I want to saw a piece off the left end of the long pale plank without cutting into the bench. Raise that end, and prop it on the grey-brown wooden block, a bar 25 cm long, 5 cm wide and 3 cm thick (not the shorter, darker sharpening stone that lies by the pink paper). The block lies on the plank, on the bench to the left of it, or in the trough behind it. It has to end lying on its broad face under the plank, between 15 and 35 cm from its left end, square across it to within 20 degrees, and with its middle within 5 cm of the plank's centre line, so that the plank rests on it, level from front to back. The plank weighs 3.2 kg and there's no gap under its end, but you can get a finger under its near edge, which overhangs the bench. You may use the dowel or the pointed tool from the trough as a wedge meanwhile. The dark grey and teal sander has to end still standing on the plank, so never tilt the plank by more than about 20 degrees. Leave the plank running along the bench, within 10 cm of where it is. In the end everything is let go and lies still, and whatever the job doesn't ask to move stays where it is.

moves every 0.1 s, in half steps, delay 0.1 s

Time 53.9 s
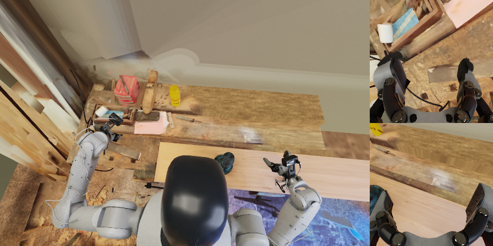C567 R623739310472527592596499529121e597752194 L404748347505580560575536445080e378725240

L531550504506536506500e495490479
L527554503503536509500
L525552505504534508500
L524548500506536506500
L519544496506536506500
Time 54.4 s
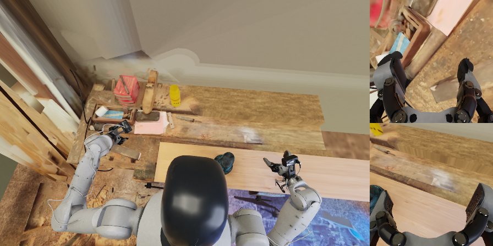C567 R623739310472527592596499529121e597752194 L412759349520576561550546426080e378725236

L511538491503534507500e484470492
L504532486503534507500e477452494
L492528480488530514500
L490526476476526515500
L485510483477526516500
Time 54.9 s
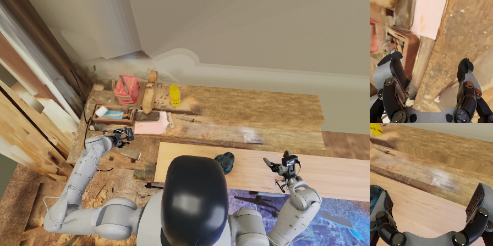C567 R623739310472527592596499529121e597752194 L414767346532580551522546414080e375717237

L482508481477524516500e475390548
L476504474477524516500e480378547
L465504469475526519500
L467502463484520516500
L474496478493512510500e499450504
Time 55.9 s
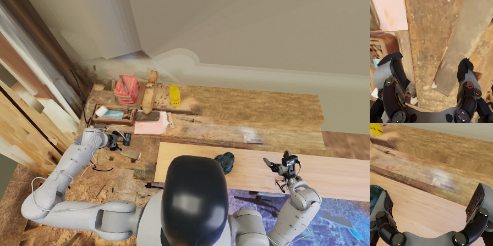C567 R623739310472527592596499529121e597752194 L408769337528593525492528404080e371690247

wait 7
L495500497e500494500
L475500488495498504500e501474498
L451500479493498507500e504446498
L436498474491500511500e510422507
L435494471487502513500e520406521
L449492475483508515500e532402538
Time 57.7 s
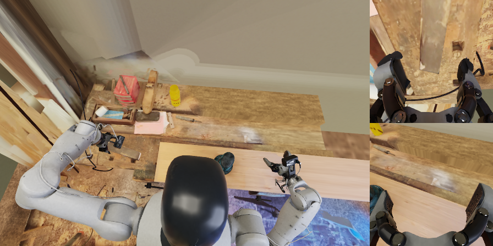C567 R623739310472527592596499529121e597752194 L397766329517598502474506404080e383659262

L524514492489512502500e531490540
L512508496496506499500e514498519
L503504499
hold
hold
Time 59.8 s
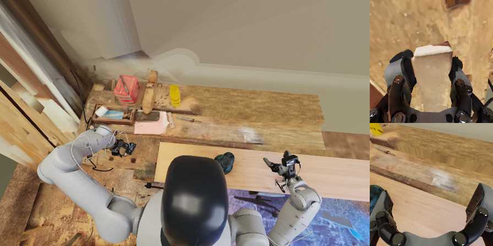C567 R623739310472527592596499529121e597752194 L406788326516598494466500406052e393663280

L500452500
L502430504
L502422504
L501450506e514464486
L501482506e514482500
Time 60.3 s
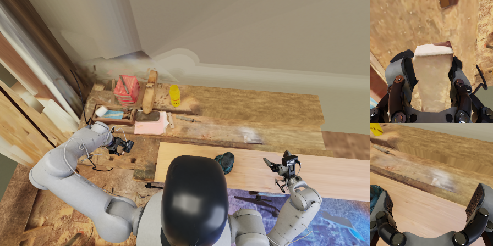C567 R623739310472527592596499529121e597752194 L405775326516598493466499406050e393656276

hold
hold
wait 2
L532500492
L561500485
L562498486
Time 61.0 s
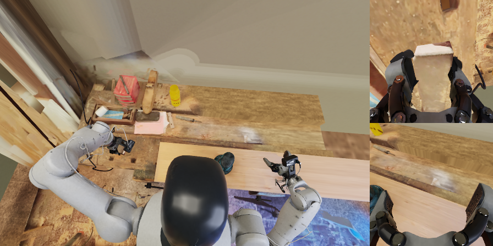C567 R623739310472527592596499529121e597752194 L409775325516599494467499406050e396654276

L560498490e532480514
L566498489e537478517
L572500483
L545500487
L547500488
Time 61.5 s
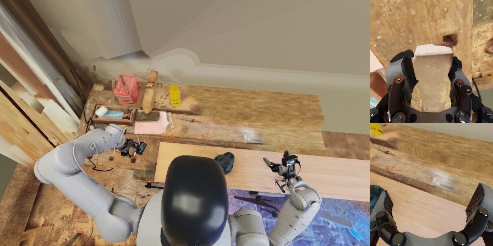C567 R623739310472527592596499529121e597752194 L425775322516598494467500406050e402649279

L558502489501502503490
L576500484
L545500487
L545502487
L558502489
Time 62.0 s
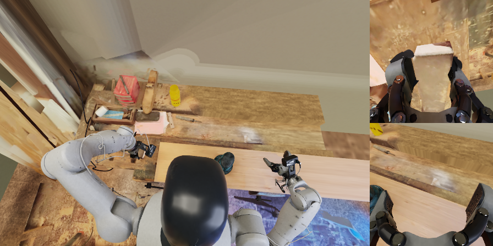C567 R623739310472527592596499529121e597752194 L438775319515599494466499406050e408647282

L576502481
L544502489
L545500487
L558500489
L576500481501502503490
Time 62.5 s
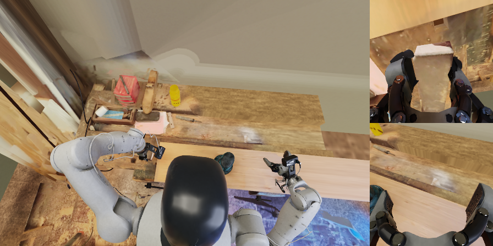C567 R623739310472527592596499529121e597752194 L451775316515599494467499406050e415646285

L545502487
L547502488
L558502489
L574500483
L545502487
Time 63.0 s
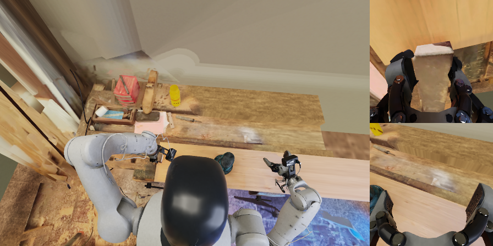C567 R623739310472527592596499529121e597752194 L466775313514599494467499406050e425646289

L546502490
L559502487
L575500485
L546500492
L545500494502504501490
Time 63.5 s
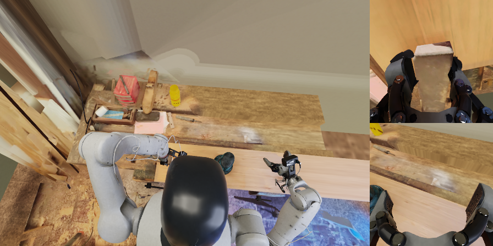C567 R623739310472527592596499529121e597752194 L480776309514599494466499406050e435646291

L559500491
L577500486
L546500492
L546500492
L560500490
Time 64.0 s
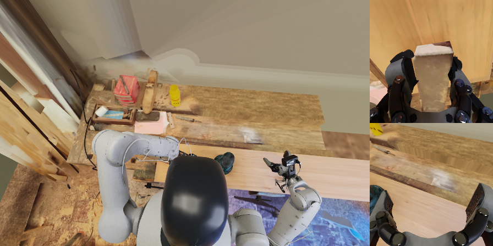C567 R623739310472527592596499529121e597752194 L493776306513599494465499406050e445648293

L577500486
L553520492
L534542496
L515542496
L506532499
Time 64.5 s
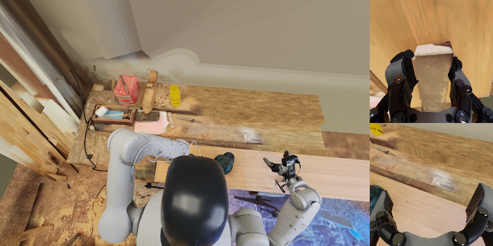C567 R623739310472527592596499529121e597752194 L505781304513599494465499406050e454652295

L502516501500500500524
L501506503500500500524
L501502503502500501521
L501500503500500500505
hold
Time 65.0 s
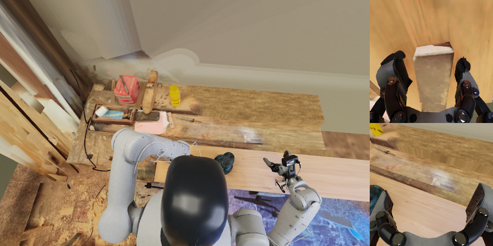C567 R623739310472527592596499529121e597752194 L506784304513599494465499407073e456654296

hold
hold
L499464502
L497430501
L486400510
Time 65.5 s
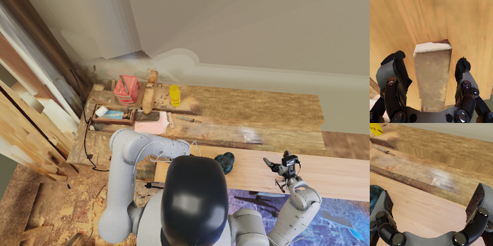C567 R623739310472527592596499529121e597752194 L505780304513599493465498406073e454652295

L469390513
L477430513
L494474506
L498498496
hold
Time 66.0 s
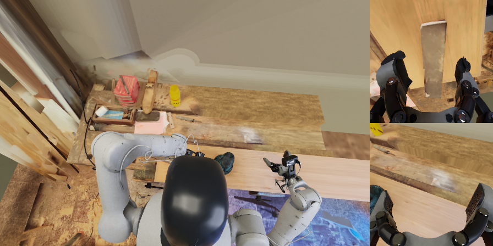C567 R623739310472527592596499529121e597752194 L501764306513599494465499406073e445642287

hold
R481498504497494498460 L492498490495492489488
R461494505492490494460 L486498481490482479488
R440490508489484491471 L478500478486476474492
R428490510488480489490 L478500478486476474500
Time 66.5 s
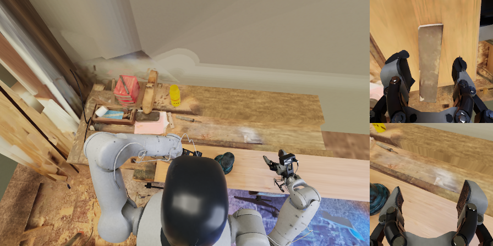C567 R618738311469531590594498533086e599750194 L500763304524597492472499404062e438642288

R426492510486480488500 L478500478485476473500
R426490510487480487500 L478502476485478473500
R426490510488478489500e548460508 L478502476483478474500
R426490510488478489500e552458513 L481502475483476474500
R427494509486480488500 L481500478486476474500
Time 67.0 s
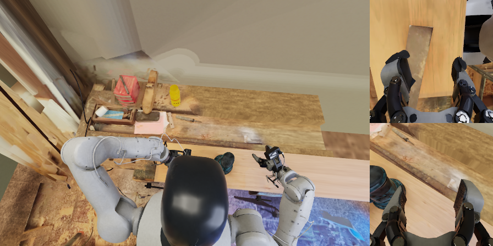C567 R600736314458543580587495549081e609743195 L496762299548587487490491401062e419647287

R425494507486480488500 L478502476486476474500
R426494506487480487500 L480500477485476473500
R426496506487478487500 L480500477485476473500
R425498505488480489500 L480500477485476473500
R426500506488482489500 L480502477483476474500
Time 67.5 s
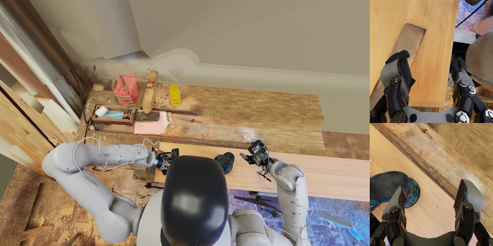C567 R582735316450556566577494563081e621731203 L491762294570571490507480402062e400655282

R423502504489484491500 L480502477483476474500
R423502504492484490500 L480500477485476473500
R422504501491484492500 L481500475485476473500
R424506502489484491500 L482500476485476473500
R427510501489486491500 L482498476483476474500
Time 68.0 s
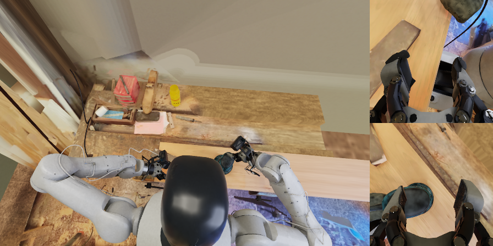C567 R563735317447565554568495573081e631713216 L487761289586551499519465408062e386666273

R428512500491486489500 L481500478484474477500
R429516498491484489500 L483498479483472479500
R429520498489484488500 L482498481485470480500
R431522499488486489500 L482496481486470478500
R430520501491486489500 L483498479486472478500
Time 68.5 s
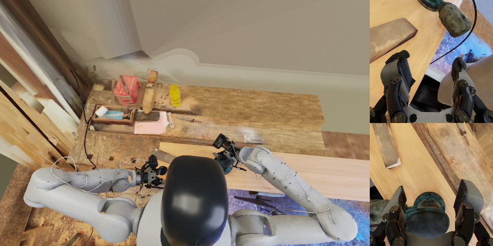C567 R545737318445573542558497581081e632680234 L482760284593533515531448420062e377676263

R430520501492488490500 L483498479485472480500
R430520501491488492500 L483500479483472479500
R428522500493490493500 L484500477483472479500
R430522501496492495500 L481502478483472479500
R427524497498492496500 L480506479485472480500
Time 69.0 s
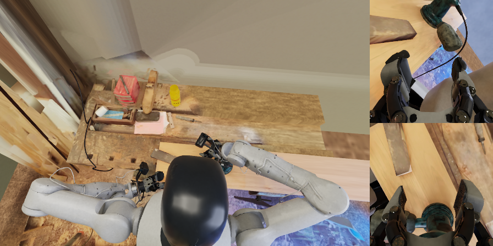C567 R527742318447579532551499586081e619664254 L478758279592518535537432436062e373683254

R428524500498494496500 L482508481485470480500
R428526500496494495500 L482510483485470480500
R428526500496494495500 L482510483483472479500
R429528498498492496500 L481516485483472479500
R429528498498492496500 L480520484483474479500
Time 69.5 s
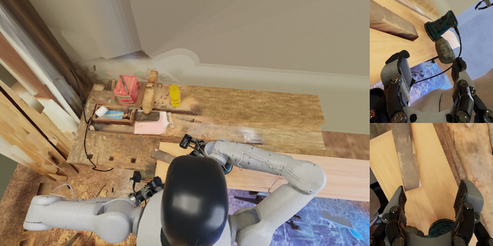C567 R509748318449581528546499589081e605660270 L474759276583507555536418455062e370695241

R429528498498494496500 L480524487481474478500
R426526499498494496500 L479528488481474478500
R426526499498494496500 L480532491481474478500
R428526500498494496500 L480536494481474478500
R429528498498494496500 L483538496483474479500
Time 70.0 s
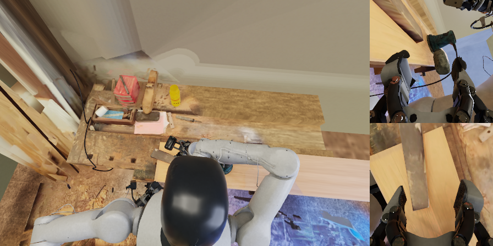C567 R492754318450584524542499591081e589662282 L470765273570501572526406476062e373706223

R429528498496494495500 L487538498484476477500
R429528498496494495500 L491546499485478480500
R432524500497494498500 L494552498488484485500
R455516499 L497538498494490491500
R471512500 L502536501
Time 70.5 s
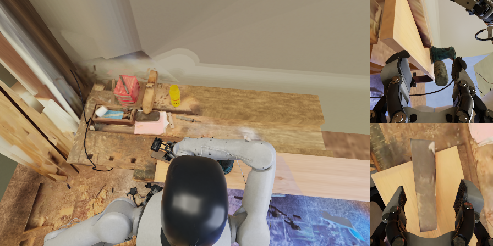C567 R476760318452586519537500593081e573667290 L467775273556500583512401492062e379717210

R477510499499498497500 L508536503
R477508499 L508536503
R479506498 L506528502
R484506499 L504524501
R488504499 L504520501
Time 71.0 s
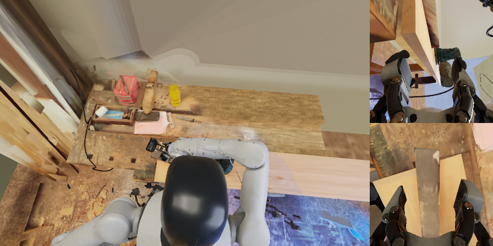C567 R470762318453586519536500593081e567669291 L469782273555500584511401492062e384723208

R490504501 L503518502
R490504501498498499500 L503516502e501510510
R489504498 L503514499e501510510
R488502499 L503514499
R491502499 L500512500
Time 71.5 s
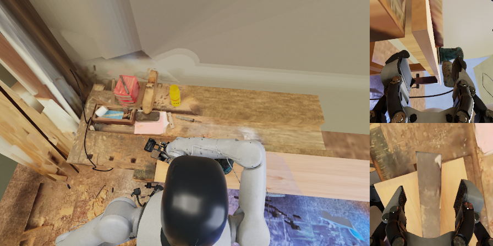C567 R468763318453587518535500594081e565670292 L470786273555500584511401492062e385726208

R496502499 L500506500
hold
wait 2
R492526502 L508502513499498502500
R484550502 L515502527499494502500
R484566502 L519496532501492498500
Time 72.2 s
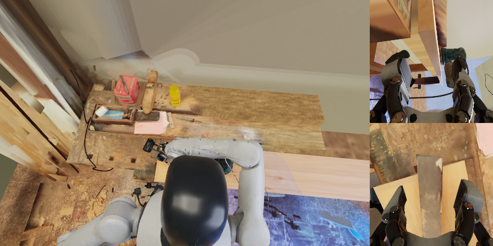C567 R466766318453586518535500594081e563673293 L471788275554501584512401493062e386728208

R484566502 L519496529501492498500
R488558504 L517498526500494500500
R490552501 L514496522501496498500
R496540502 L513496521501496498500
R500534500 L513498521500494500500
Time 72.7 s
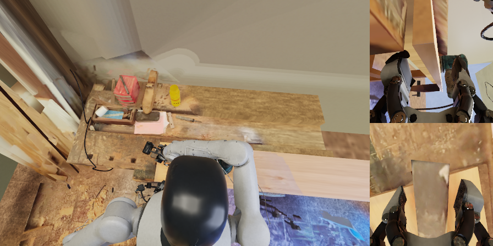C567 R463780319453587517535500594081e557681295 L475787281549500587512401493062e389732207

R500520500500498500460 L508498513500496500460
R500508500500498500460 L504496505500498500460
R499500502500500500460 L501498503500500500460
R500502500500500500460 L502498501500500500469
R500502500500500500460 L502496501501500498473
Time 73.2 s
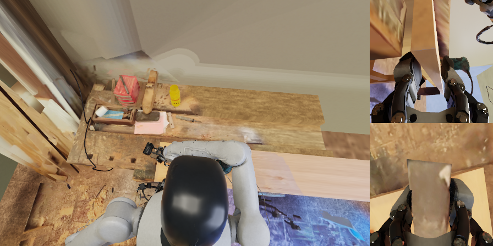C567 R463783319453587517535500594055e556684295 L476788283547501588513401494027e391734207

R500500500500500500460e494492498 L502496501501500498473
Re494492498 L500496500501500498473
R500474500 L502480501
R500446500 L502464501
R498418503 L503448502
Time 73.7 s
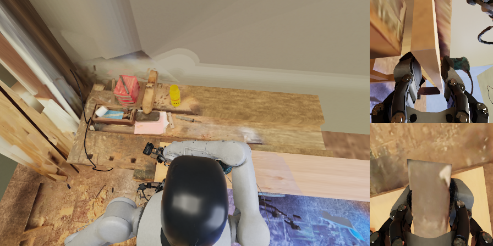C567 R463781318454587517535501594055e556681295 L476787283547502588513401495027e390733207

R499410504 L503438507
R498408503 L502436508505500496490
R498410503 L503436509505500496490
R498442503 L503448509505498496490
R498476503 L502458508505498496490
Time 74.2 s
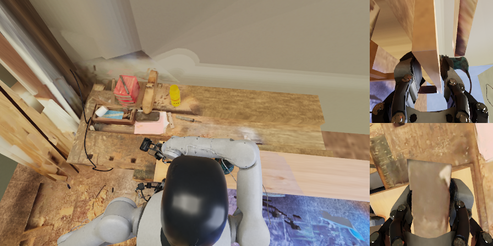C567 R463762319453587517535500594055e560671292 L476778282548503588514401496026e386727208

L503464507505498496490
L502464508505500496490
L502464508505500496490
L502464508505500496490
L502472508505498496490
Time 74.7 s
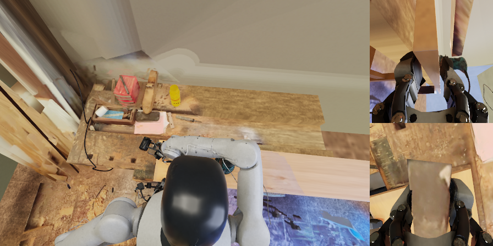C567 R463760319453587517535500594055e561670292 L476774282548503588514401496025e385725208

L502476508505498496490
L502480508505498496490
L502480508505498496490
L502480508505498496490
L502480508
L502482508
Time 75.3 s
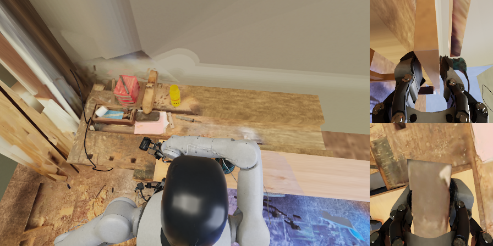C567 R463760319453587517535500594055e561670291 L476773283547502588514401495025e384725208

L501488506
L501492503
L502496501
hold
hold
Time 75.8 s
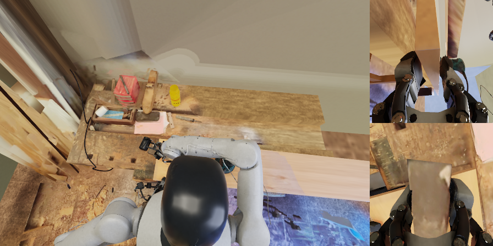C567 R463760319453587517535500594055e561670291 L476771283547501588513401494024e384725208

hold
R522500522500508500490
R540502544500514500490
R545502552500516500490
R542500552500516500490
R547502556500518500490
R552502562500520500490
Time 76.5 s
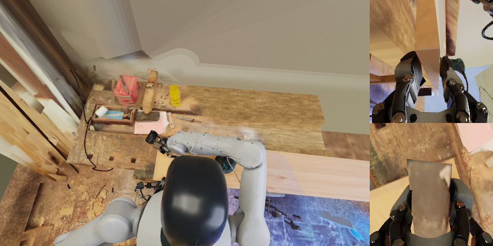C567 R471760329455587522545501589055e566670291 L476771283547501588513401494024e385725208

R535502541500514500490
R534502540500514500490
R541504547500516500490
R555502561501520498490
R535502541501514498490
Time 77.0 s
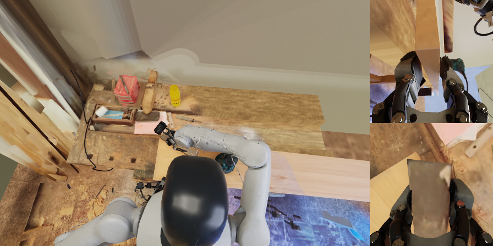C567 R482761340458587528557501582055e571671291 L476771283547501588513401494024e385725208

R534502540500514500490
R541504547500516500490
R555504561500520500490
R536502539500512500490
R536502539500512500490
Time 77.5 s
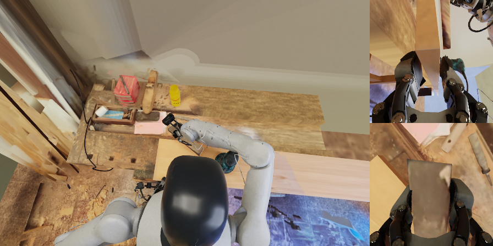C567 R492761352463586534567500574055e575672291 L476771283547501588512401494024e385725208

R541502547500516500490
R555502561500520500490
R535502541500514500490
R536504539500514500490
R541504547498516499490
